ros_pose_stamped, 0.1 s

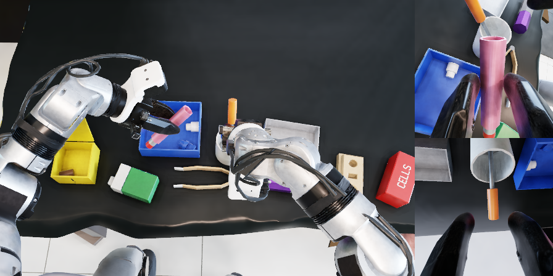R 349 -56 156, 53 16 -83, -19 98 7, 29. L 346 68 139, 18 -70 -69, -85 -46 25, 20. Camera 91 -61 740, 37 9 -92, 24 -97 0
right_pose: {position: {x: 0.3493, y: -0.0557, z: 0.1555}, orientation: {x: -0.084, y: 0.953, z: 0.060, w: 0.284}}
right_gripper: {position: 0.0294}
left_pose: {position: {x: 0.3458, y: 0.0676, z: 0.1394}, orientation: {x: 0.814, y: -0.426, z: 0.265, w: 0.295}}
left_gripper: {position: 0.0199}

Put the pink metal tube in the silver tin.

right_pose: {position: {x: 0.3469, y: -0.0482, z: 0.1667}, orientation: {x: -0.047, y: 0.936, z: 0.145, w: 0.317}}
right_gripper: {position: 0.0307}
left_pose: {position: {x: 0.3527, y: 0.0498, z: 0.1463}, orientation: {x: 0.809, y: -0.420, z: 0.271, w: 0.309}}
left_gripper: {position: 0.0085}
